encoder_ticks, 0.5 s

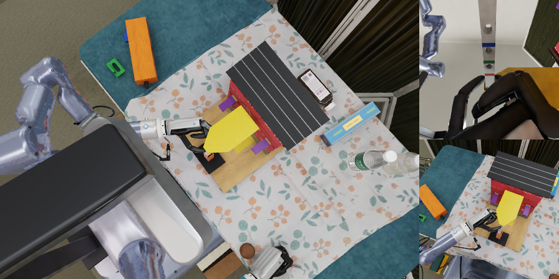R joints -2 -98 5 -63 -95 76 -80, 293 -430 13, 35 -54 -77, 84 55 0, 34, tips -36 66 129, -36 122 136, -33 84 80, -50 84 71, -68 90 65. L joints -23 -97 -11 -110 81 63 -23, 312 11 235, -3 -90 44, 100 -3 0, 13, tips 45 73 127, 49 111 133, 39 83 80, 54 85 69, 70 91 59. Camera 247 -77 1108, 10 12 -99, 78 -62 0
2029,936,2105,1334,971,2912,1132,34,-36,66,129,-36,122,136,-33,84,80,-50,84,71,-68,90,65,1781,948,1923,797,2973,2760,1790,13,45,73,127,49,111,133,39,83,80,54,85,69,70,91,59

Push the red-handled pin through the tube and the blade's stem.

2031,929,2103,1345,968,2913,1138,0,-36,76,127,-36,114,133,-33,84,80,-50,84,71,-68,90,65,1779,934,1928,827,2985,2762,1770,0,45,73,127,49,111,133,39,83,80,54,85,69,70,91,59
